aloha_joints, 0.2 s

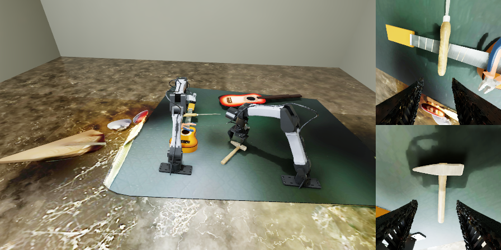R joints 58 120 103 -70 -1 92, 221 -4 84, 2 6 -100, -57 -82 -6, 75. L joints 3 131 134 -76 0 80, 503 391 153, 28 2 -96, -94 -21 -28, 55. Camera -812 170 914, 81 11 -57, 14 -99 0
[0.056, 2.284, 2.338, -1.334, 0.005, 1.403, 0.58, 1.006, 2.094, 1.805, -1.216, -0.015, 1.608, 0.80]

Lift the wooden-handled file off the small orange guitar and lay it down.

[0.071, 2.328, 2.378, -1.366, 0.003, 1.453, 0.58, 1.024, 2.136, 1.851, -1.290, 0.001, 1.633, 0.80]
